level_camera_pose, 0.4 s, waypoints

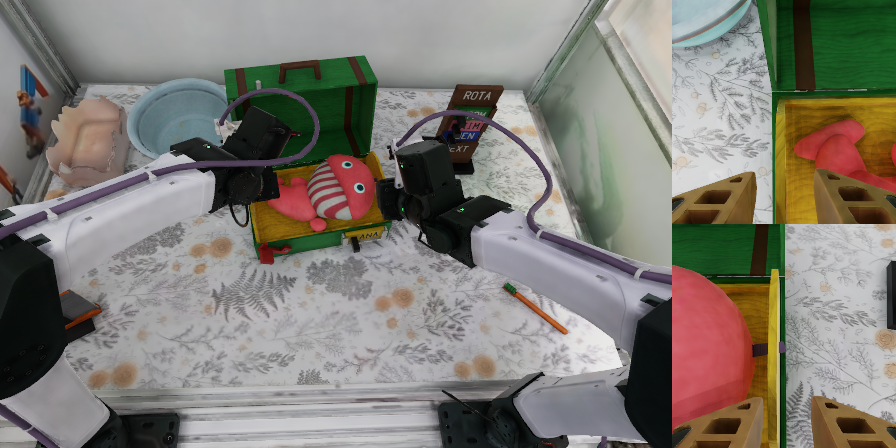R 135 574 391, -16 68 71, 98 1 21, 24. L -126 585 402, -12 81 57, 98 -1 21, 29. Camera 702, 5 88 48, 100 -6 0
R534644348484568571598501521024 L469646350488581557598499521029

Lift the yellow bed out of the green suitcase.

R533647348484570569597500523024 L469650352488582556598500521029
